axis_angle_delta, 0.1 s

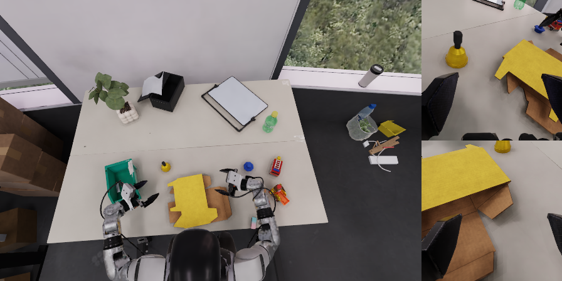R 316 -76 71, 27 86 -43, 96 -29 3, 84. L 279 217 102, 60 -71 -36, -67 -70 27, 84. Camera 69 -32 1002, 43 -1 -90, -2 -100 0

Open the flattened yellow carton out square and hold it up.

right position: 0.2 0.9 -1.5; rotation: -0.49 -0.22 0.84 6.6
